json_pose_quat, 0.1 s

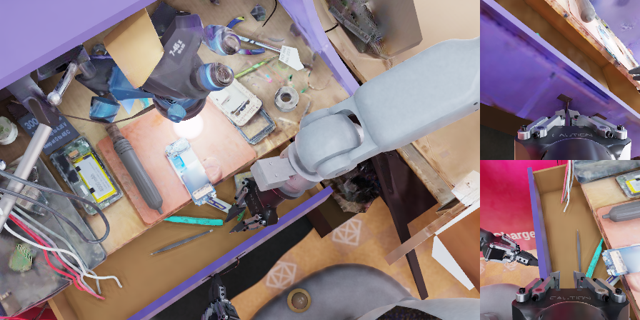R 348 61 25, 3 59 -81, 97 -20 -11, 22. L 287 138 -77, 78 -42 -46, -1 -74 67, 6. Camera 226 121 1025, 21 -14 -97, -55 -83 0
{"right": {"position": [0.348, 0.061, 0.025], "rotation": [0.232, -0.747, -0.587, -0.206], "gripper": 0.022}, "left": {"position": [0.287, 0.138, -0.077], "rotation": [0.325, 0.840, 0.152, 0.406], "gripper": 0.006}}

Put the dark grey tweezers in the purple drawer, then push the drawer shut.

{"right": {"rotation": [0.233, -0.747, -0.587, -0.206]}, "left": {"position": [0.336, 0.139, -0.077], "rotation": [0.324, 0.840, 0.154, 0.408], "gripper": 0.000}}
